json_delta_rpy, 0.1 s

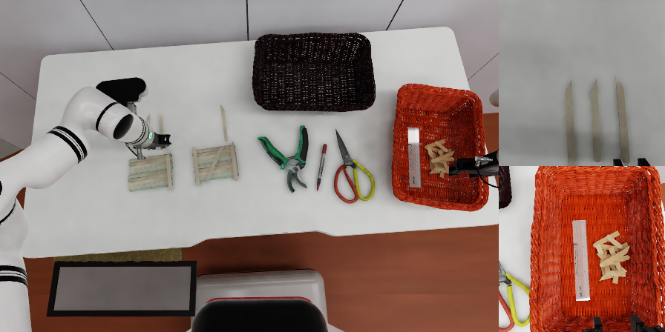R 313 -446 160, 9 -1 -100, -15 -99 0, 35. L 456 230 35, 21 2 -98, 7 -100 0, 20. Camera 146 -5 853, 28 1 -96, -5 -100 -2

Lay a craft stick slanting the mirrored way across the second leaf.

{"right": {"grip": 0.55}, "left": {"position": {"x": 4.1, "y": -0.2, "z": -5.2}, "grip": 0.33}}
